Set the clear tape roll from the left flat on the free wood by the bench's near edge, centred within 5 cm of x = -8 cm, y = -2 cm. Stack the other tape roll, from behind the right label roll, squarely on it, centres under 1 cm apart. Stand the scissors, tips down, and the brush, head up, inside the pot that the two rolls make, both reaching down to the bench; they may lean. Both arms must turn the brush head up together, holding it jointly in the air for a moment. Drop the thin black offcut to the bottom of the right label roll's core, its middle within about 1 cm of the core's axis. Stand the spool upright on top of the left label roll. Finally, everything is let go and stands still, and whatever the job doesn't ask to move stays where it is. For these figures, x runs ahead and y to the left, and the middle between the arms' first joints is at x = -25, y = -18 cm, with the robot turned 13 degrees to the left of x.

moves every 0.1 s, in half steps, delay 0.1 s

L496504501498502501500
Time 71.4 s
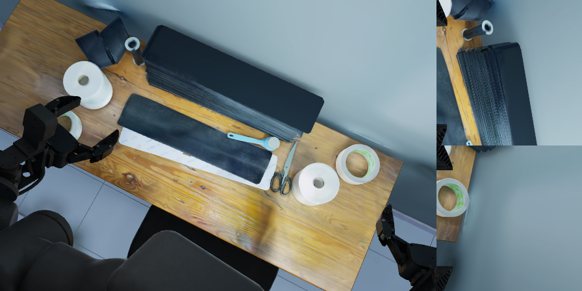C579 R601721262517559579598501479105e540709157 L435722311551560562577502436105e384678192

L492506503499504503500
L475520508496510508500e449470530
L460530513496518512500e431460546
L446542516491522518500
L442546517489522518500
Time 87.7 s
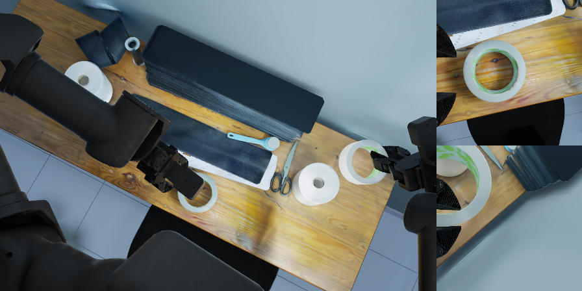C579 R592747294475588540590506544019e590690192 L471757281516598488440500420042e402642308

R429488494500478500490 L478476566
R426494493501480502490 L476476567503498501500
R428498492498482501490 L476476567
R425504491498482501490 L476476567504498501505
R422504494498482501490 L474478568504498501505
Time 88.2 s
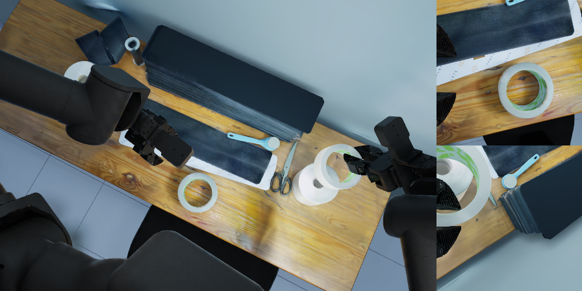C579 R575744292468588535580506559019e590690192 L464751297515598490440501420043e392635302

R424506494500484500490 L476478567503500501505
R424506494500484500490 L477478569
R423508492497482499490 L477476569503498501500
R424508494497482499490 L477478569
R425506496499484498490 L477480569503498501500
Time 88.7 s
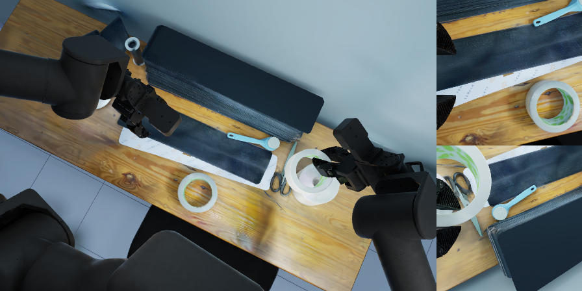C579 R557746291464589529571506570019e588692195 L458746313513599491440501420048e385632297

R424508494500484500490 L475480570
R423510492500484500490 L475480570503500501505
R425510491499484498490 L475482571504500501505
R423508492499484498490 L477484571503498501506
R424508494501484497490 L477486569
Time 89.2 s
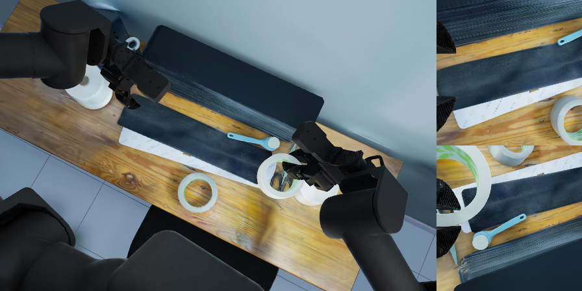C579 R539748289462589523561506579019e585694200 L451741329512599492440501420052e383631296

R423510492501484497490 L477488571503500503500
R423510492499482498490 L477492569
R423510492499482498490 L479494570
R425510491501482497490 L477498571501498502500
R427512489501482497490 L479504570
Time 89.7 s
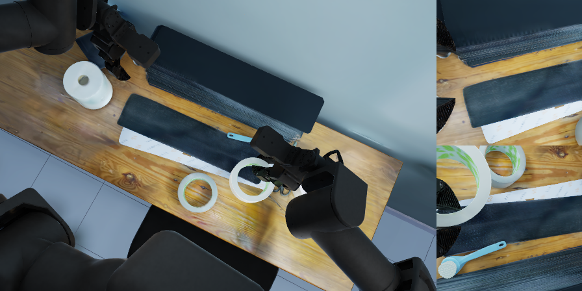C579 R519750287461590518548504588019e579696209 L445738348510599494441501420055e388631299

R427512490501482497490 L478508568501500504500
R427514490501480497490 L480514559
R427516490499480498490 L485516551
R427518490501480497490 L489520542501498502500
R430520492501478497490e463512529 L492522534
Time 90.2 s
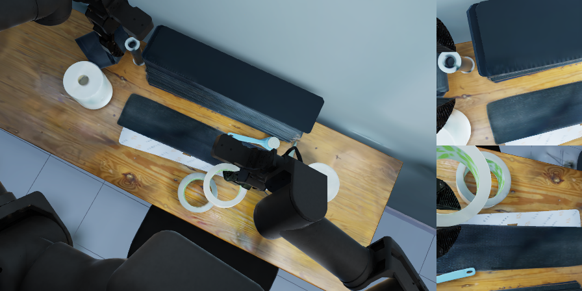C579 R503753285461591512534502594019e574698216 L440741362508600494441500419055e395633304

R437522489501478496490 L496522527
R446524489501480496490 L497520522
R468516494499488498490 L499514511
R478514497500490500490 L501512508
R474518498500488500490 L503512509
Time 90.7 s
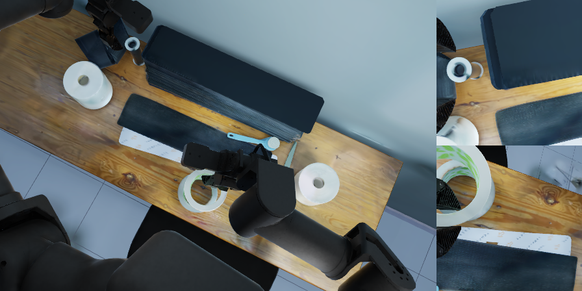C579 R490758283462592507519500598019e567699222 L439745367507600495441500419055e400637307

R478514497499492498490 L503508508
R484514497499494498490 L504508505
R487514498502492499490 L504508507500500500500
R489512497500494500490 L504506505
R489512499499496498490 L503506503
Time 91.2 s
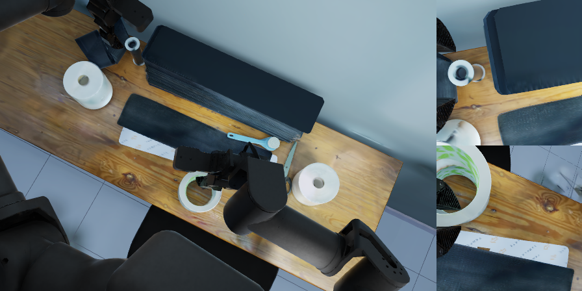C579 R487761282462592505513500599019e566699223 L438747369507600495441500419055e402638307

R489512499 L503506503
R491510497500496500490 L505506503
R493510498 L505504503
R493510498500496500490 L504502501
R491510497 L504500501
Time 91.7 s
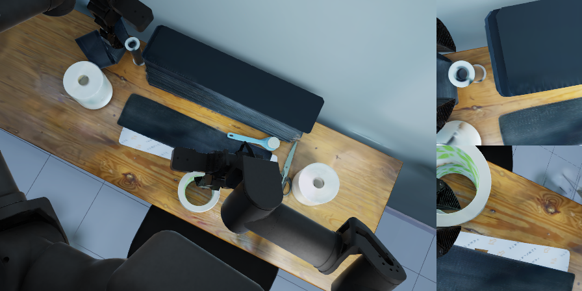C579 R485764282463593504510500599019e564699224 L438748370507600495441500419055e403639308

R492510496 L506500500
R493510498 L506500500
R494508496
R494504496
R495502497
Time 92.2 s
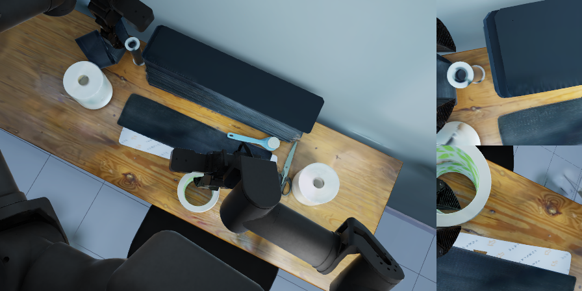C579 R485765282463593504510500600019e564700224 L439748370507600495441500419055e403639308

R495502497
R495502497
R497502497
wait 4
R498500501 L501520497500498500505
R498502501 L503538497500498500505
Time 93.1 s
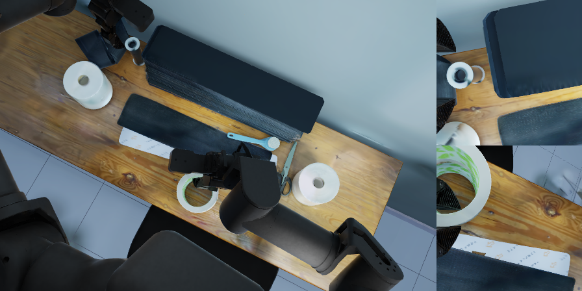C579 R484766282463593503509500600019e563700224 L439749370508600495442501419056e404640308

R497506503 L500552494501500502506
R497510505 L503554495
R497510503 L502548493
R499508503 L501540496
R498506501500498500523 L499524498
